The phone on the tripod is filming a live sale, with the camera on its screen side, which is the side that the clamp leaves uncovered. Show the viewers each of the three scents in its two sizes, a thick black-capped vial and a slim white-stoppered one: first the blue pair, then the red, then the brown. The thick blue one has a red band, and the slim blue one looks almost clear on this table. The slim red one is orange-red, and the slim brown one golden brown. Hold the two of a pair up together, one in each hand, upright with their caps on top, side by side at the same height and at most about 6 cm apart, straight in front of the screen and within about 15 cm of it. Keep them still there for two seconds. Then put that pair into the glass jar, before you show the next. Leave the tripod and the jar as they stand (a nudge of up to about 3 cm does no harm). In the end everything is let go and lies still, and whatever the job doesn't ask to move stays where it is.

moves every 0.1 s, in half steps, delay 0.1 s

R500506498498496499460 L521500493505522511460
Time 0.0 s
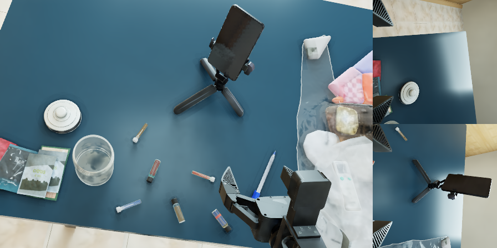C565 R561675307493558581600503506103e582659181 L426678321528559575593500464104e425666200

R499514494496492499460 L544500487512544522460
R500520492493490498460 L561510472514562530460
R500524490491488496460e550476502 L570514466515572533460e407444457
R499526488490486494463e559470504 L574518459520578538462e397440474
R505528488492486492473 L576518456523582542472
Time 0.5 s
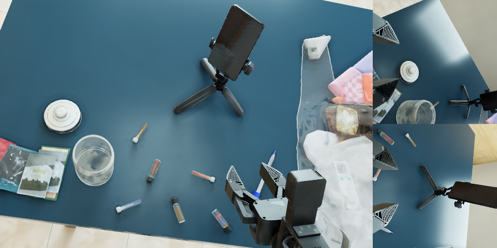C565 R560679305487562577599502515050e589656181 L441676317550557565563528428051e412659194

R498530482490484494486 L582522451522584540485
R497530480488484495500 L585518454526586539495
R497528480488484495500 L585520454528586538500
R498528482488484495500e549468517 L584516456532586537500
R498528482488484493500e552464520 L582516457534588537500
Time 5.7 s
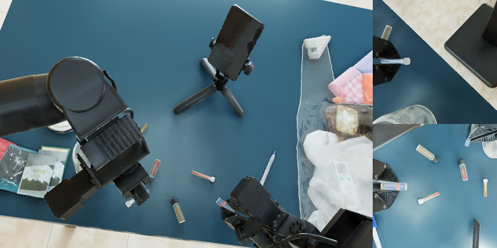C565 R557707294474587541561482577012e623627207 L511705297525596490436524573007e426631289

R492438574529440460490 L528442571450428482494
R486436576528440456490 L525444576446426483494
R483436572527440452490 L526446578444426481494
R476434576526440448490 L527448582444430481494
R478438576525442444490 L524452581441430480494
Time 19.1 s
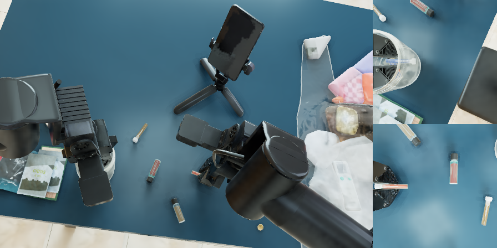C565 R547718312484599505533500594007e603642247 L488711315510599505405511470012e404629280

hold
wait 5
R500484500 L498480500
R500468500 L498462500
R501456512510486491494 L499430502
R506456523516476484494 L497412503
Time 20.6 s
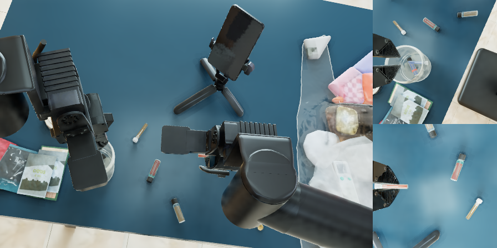C565 R548703320504596526499474597007e606629255 L487686315509599506405511471012e400621282

R504450534529456460494 L537492499516520500517
R503448536531456457494 L542508496517522502513
R501450537530458455494 L546514493517526502505
R501450537530458453494 L549520492517528502500
R501450537532460453494e487462524 L548524494519526503500
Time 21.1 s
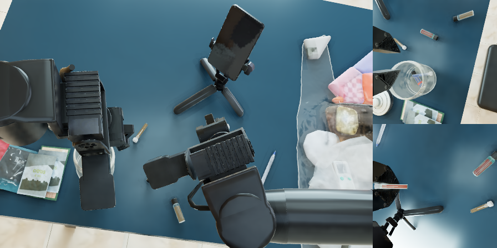C565 R549689330521580557452458577007e604617264 L496686316510598519401512491028e405621285

R505450536532462453494e490468519 L548530494519526503500
R504456532530462453494 L547534490517526502500
R500452535530464453494 L545536491517526504500
R500452535530466453494 L545538491517524504500
R497452536528468454494 L543542489517524504500
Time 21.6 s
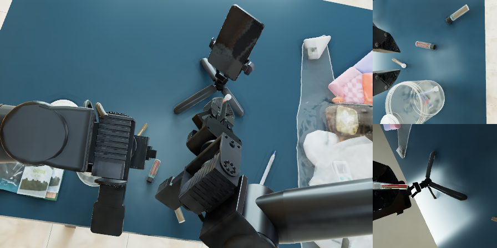C565 R548676340523549584415469542007e601608269 L507694316514593534402509515028e413624287

R498454533526472456494 L538544488516524504500
R492454533525476461494 L536544487514520505500
R491460531522480464494 L536540489514518505500
R490470525518486473494 L530532486511514503500
R492478518512492483494e499500502 L524524488507510504500
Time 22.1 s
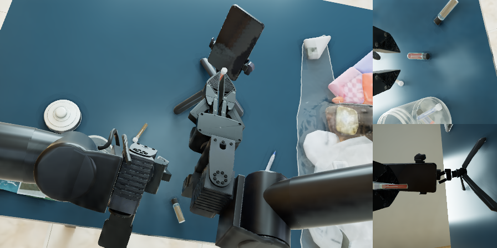C565 R545665348515522596402495516007e599602272 L516703315518588545406503533028e421628289

R494490510506496490494e503504497 L514514490503506503500
R499496502 L507504494
hold
hold
hold
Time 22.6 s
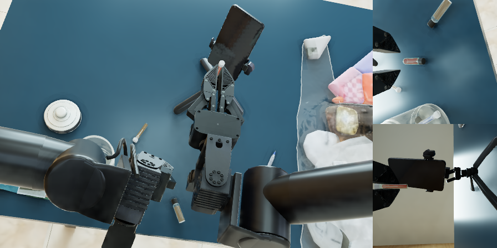C565 R544663349513517598401500513007e598602273 L518705314518587546407500536028e424630289

L501514498
L501526498
L501536496
L501540498
L501538498
L499534496
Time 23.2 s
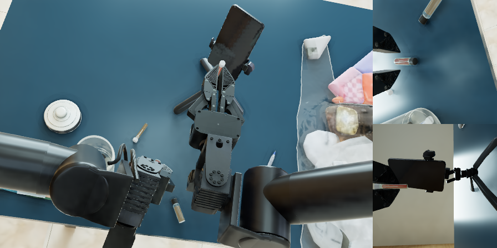C565 R544663349513517598401500514007e599602273 L519712314518587547407500536028e425632288

L501522496
L501516496
L501506498500500498472
L500504498500500500472
L500502500500500500480
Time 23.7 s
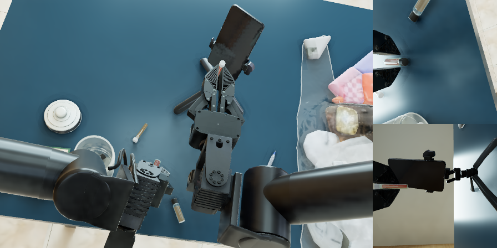C565 R544663349513517598401500514007e599602272 L519716314518587546407500536016e425634287

L500502498500500500489
L500502498500500500489
L500502498500500500489
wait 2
R504498499500498500494 L500486498
R508498498500494500494 L500470498
R510498498500492500494 L505450519485484489490
R512498497500492500494 L512438540470466479490
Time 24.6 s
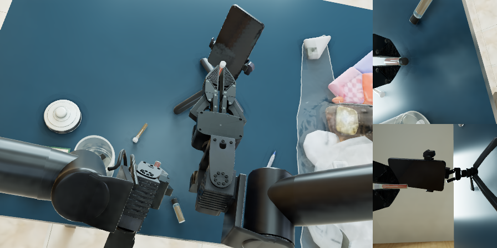C565 R545663349511517598401500511007e600601271 L519714312518588544406502535012e425633287

R510498498500494500494 L516428564461450468490
R510498498500494500494 L517426570454444466490
R505498497500492500494 L517426576450440463490
R508498498500494500494 L519424578447438460490
R506498499500494500494 L518426580445436460490
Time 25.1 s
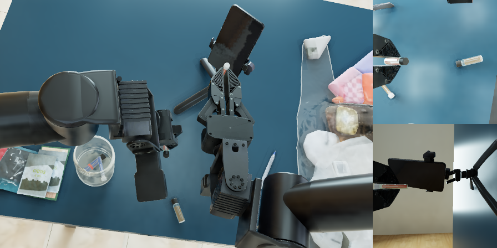C565 R546663348504517598400500505007e604599268 L523697325531594515407533483012e423630288

R503498497500494500494 L518426580444436458490e515518494
R503498497500494500494 L523426577442438457490e523522494
R502498500500494500494 L522430573440440457490
R500500502500494500494 L524430570442442459490
R499500502500494500494 L527430565442444459490
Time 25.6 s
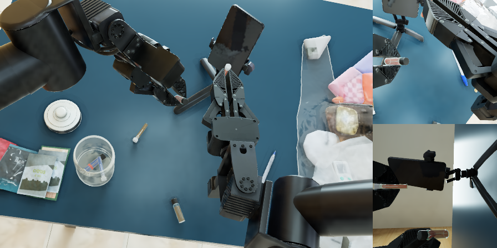C565 R547663347499518598400500499007e607598266 L528679343562578494449534421012e426633287

R497502505 L529436557447450460490
R494502508500496500494 L529440550449456461490
R490504509e500506500 L527454534462468470490
R490502511 L525464525472476478490
R494502508 L515478511485488489490
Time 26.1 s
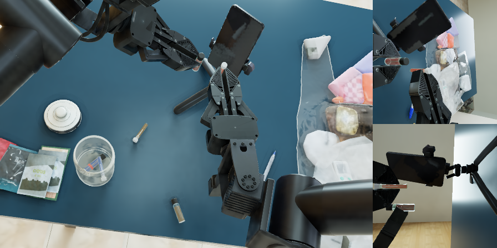C565 R545663349496518598400500496007e607598266 L535665355585553494490504401012e433636287

R497500505 L505490503497496497490
L500496502
L500496502
L499496504
L499496504
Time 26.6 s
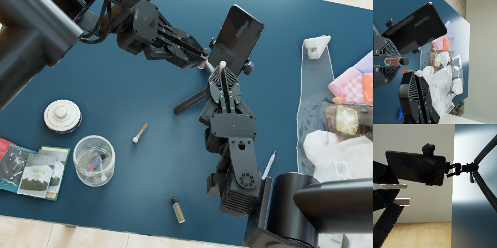C565 R544663349496518598400500496007e607599266 L536664355587550494494500400012e435637287

L499496502
hold
hold
hold
hold
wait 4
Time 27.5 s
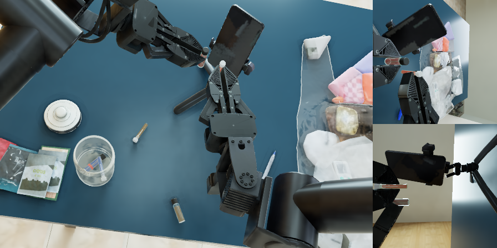C565 R544663349496518598400500495007e607599266 L536664356587550495494500400012e434637287

hold
hold
hold
hold
hold
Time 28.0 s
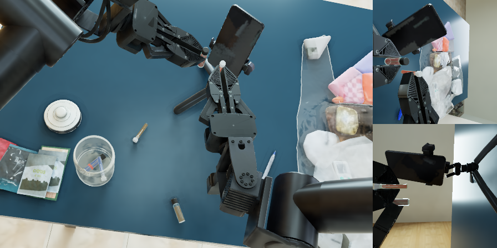C565 R544663349496518598400500495007e607599266 L536664356587550495494500400012e434637287

hold
hold
hold
hold
hold
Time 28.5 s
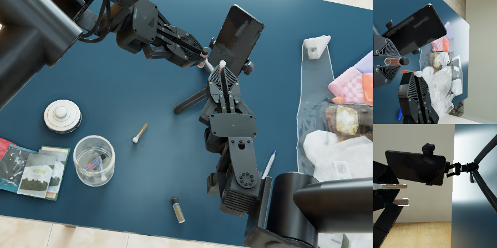C565 R544663349496518598400500495007e607599266 L536664356587550495494500400012e434637287

hold
hold
hold
hold
hold
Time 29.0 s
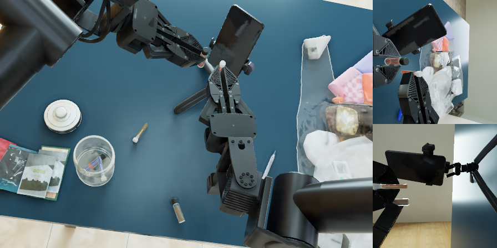C565 R544663349496518598400500495007e607599266 L536664356587550495494500400012e434637287

hold
hold
hold
hold
R487516481480498501494 L470512481512516514490
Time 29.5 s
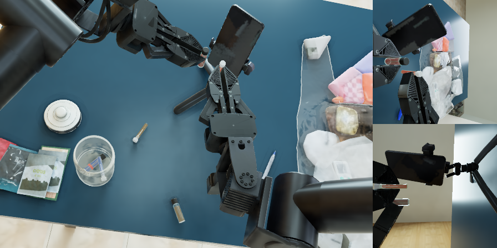C565 R544663349496518598400500495007e607598266 L536664356587550495494500400012e433636287

R474532463461498501494 L443524461525530527490
R456530447447494503494 L414536445536542538490
R448534441437494503494 L403542432540550544490
R435524438433492504494 L396544423543554547490
R429524439432490507494 L394544415543556549490
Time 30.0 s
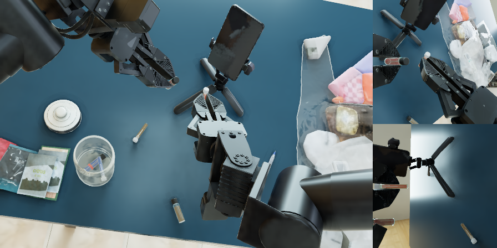C565 R537676337494561579400496495007e606586266 L519671342566574485459519411012e421633286

R428520444434488506494e469456516 L398544412543558549490
R436520448434490506494e455474528 L398542414543558549490
R439520453438492507494 L408538420538554546490
R447520460444494506494 L416534426535550541490
R461520468456496505494 L439524445526540531490
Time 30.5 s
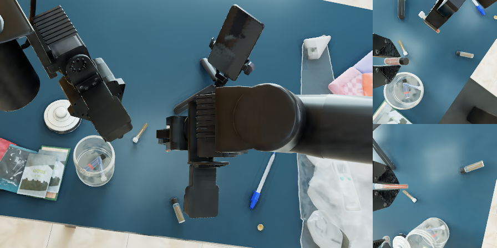C565 R521685319484595526401486492007e596577272 L495682322523597496414519452012e405626282

R474518478468498504494 L455518460518528522490
R489512488484498500494 L477508481509514512490
R496504499 L492504492503504505490
hold
hold
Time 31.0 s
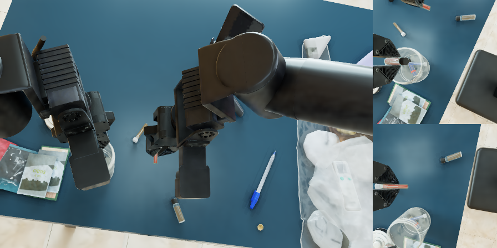C565 R517687315482598507402483493007e588579277 L487685315510599505406511469012e401624280

hold
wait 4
L500520500
L499538502
L500558498
L500568498
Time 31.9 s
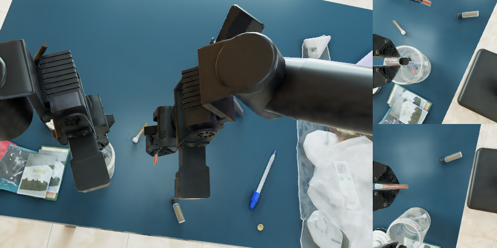C565 R517687315483598507402483493007e588579277 L487689316510599506406511469012e401626280

L500570494
L500566494
L501556496
L501548496
L501532496
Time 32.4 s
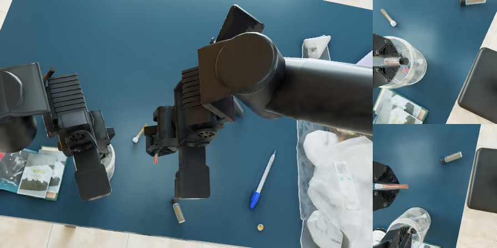C565 R517687315483598507402483493007e588579277 L487704316509599506406511469012e402630278

L501522496
L501512498498500499514
L501506498498500500505
hold
hold
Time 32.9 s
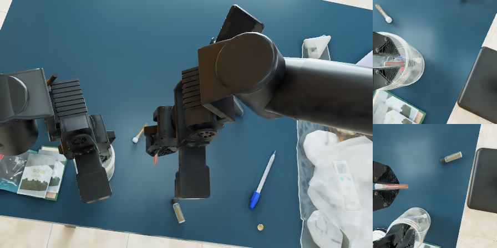C565 R517687315483598507402483493007e588579277 L487707315509599505405510469016e403631278

hold
hold
hold
hold
hold
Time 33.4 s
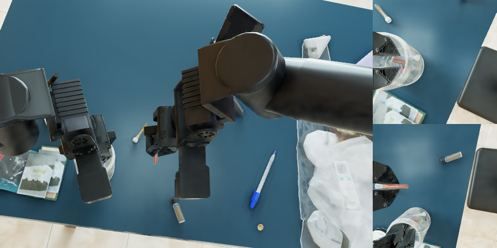C565 R517687315483598507402483493007e588579277 L487707315509599505405510469016e403631278

hold
R496500499502498500494 L500482500
R493498498501494498494 L500464500
R487496497504492493494 L500434502
R483494498506490492494 L497416505
R473490499506488492494 L498404507
R469490500506486492494 L498402509
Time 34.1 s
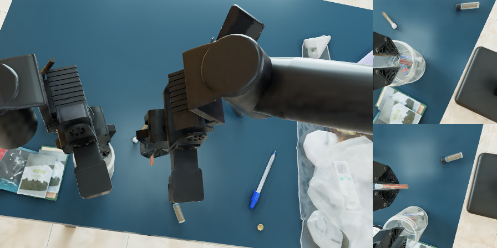C565 R514687314487599508402488487007e584578279 L487695314509600503405509469016e401628279

R452490499508486490494 L469436516510510498500
R443492502509488487494 L437472522514518497500
R426492500510488489494e439516521 L407508523516520498513
R422494501510488489494e439528521 L400522527518524498513
R419502496506490492494 L397534524516524500510
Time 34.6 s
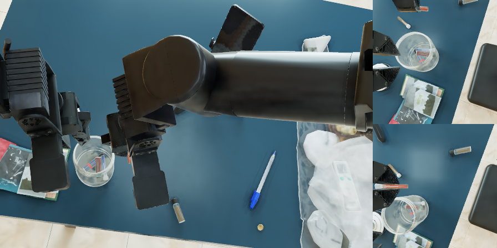C565 R501685314496599514403500476007e571578283 L476686318513598511402515484022e392620274

R423508497506490492494 L398538521515520500500
R444512499506494492494e451540512 L421534514508516500500
R459514500505496495494e472550511 L438526509506512500500
R474512496 L468512506504506501500
R489504497 L484504502
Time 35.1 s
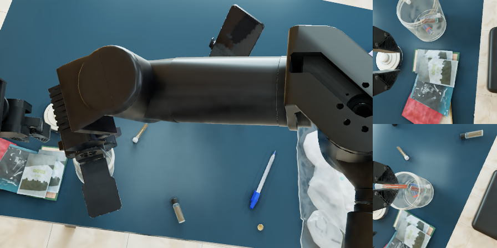C565 R487687313501598519405507470007e559586286 L458693322517597519401517503028e382615265

hold
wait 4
R501518504
R500536506
R501556504e501560504
R503566503e503572503
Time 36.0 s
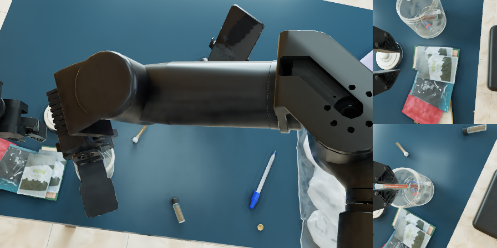C565 R486691315501598520405507469007e557590287 L457694322516597519401516503028e381615264

R501568496
R500562498
R500552500e497554497
R502546500e500558494
R499532494
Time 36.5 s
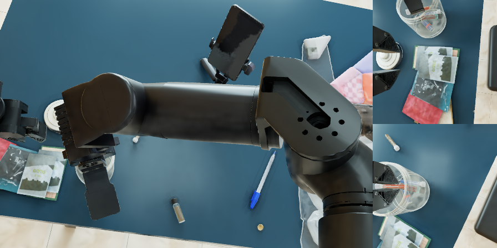C565 R487705316501598520405508469007e557603287 L456694322516597519401516503028e381615264

R500520498
R500508500500500500514
R500504498500500500505e503514497
R499502496e503514497
R497502497
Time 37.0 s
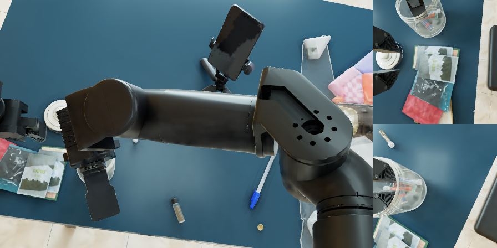C565 R487709316501598520405507470013e557608286 L456694322516597519401516503028e381615264

hold
hold
hold
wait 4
R500484498 L514504513500506498500
R499466496 L527506524497510497500
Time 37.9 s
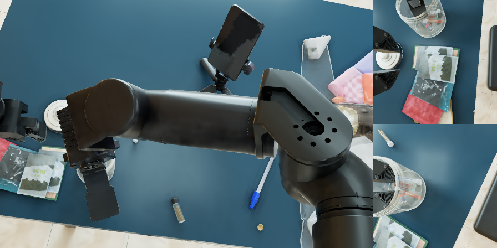C565 R487709316501598519405507470012e558608286 L456694322516597519401516503028e382615265

R499436494 L547506538499516494500
R499420494e525484500 L558508543499520494500
R495408497e525482500 L567510547499522496500
R492408492 L576508547499522496500
R528444481494498501500 L589510542500522500500
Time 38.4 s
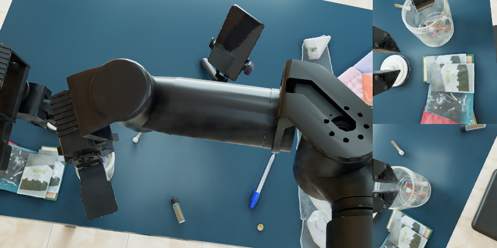C565 R486692313502598519405507470011e563604286 L467697332521597514403518518028e394619276

R565480471487496499500 L596512538501522504500
R599520461481498497518 L605514525501524506500
R612540453476498496518e583526477 L606514521504524509500
R623556447474498496513e583536471 L607518508505524511500
R622562443474498496505 L607520498504522509500e613512530
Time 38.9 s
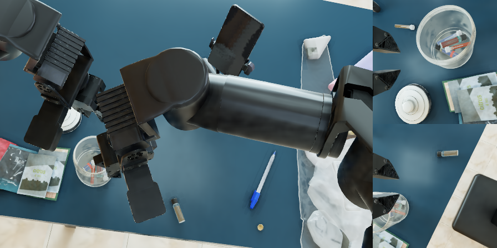C565 R505692304502600504406504466026e577604283 L488702339517598512408511537028e417621290

R614562447476498496500 L597522490504520509500e601514518
R607560451478500495500 L591524484502516510500
R582548463483502496500 L570522483502512510500
R561536472486502495500 L552514487504510507500
R530518486493500498500 L528504495503506503500
